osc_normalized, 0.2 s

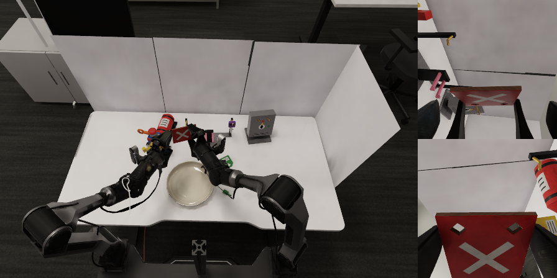R 391 49 241, 84 54 -10, -15 4 -99, 78. L 335 130 260, 90 -41 -16, 14 -8 99, 93. Camera -153 -35 1028, 55 2 -83, 5 -100 1

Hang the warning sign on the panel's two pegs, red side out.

[0.089, -0.228, -0.074, -0.275, -0.064, 0.005, -0.44, 0.012, 0.135, -0.111, 0.330, -0.016, -0.029, -0.48]
